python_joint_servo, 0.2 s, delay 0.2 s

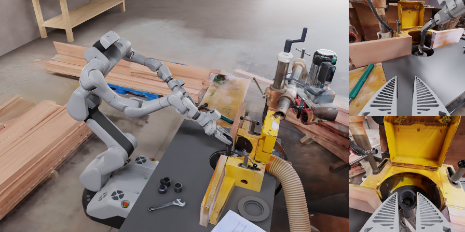R joints -19 20 -3 -87 -28 -67 16, 770 -49 174, 77 17 -62, 21 -98 -1, 45. L joints 103 47 -28 -136 -46 27 -9, 449 256 141, 78 -38 -50, -43 -90 0, 41. Camera 955 -1459 1288, -29 77 -56, 94 35 0
right.servo_j([-0.330, 0.343, -0.057, -1.522, -0.482, -1.171, 0.272])
right.gripper.move(0.045)
left.servo_j([1.790, 0.825, -0.486, -2.377, -0.798, 0.469, -0.155])
left.gripper.move(0.041)

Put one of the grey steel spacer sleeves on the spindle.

right.servo_j([-0.239, 0.337, -0.044, -1.406, -0.480, -1.225, 0.272])
right.gripper.move(0.000)
left.gripper.move(0.042)
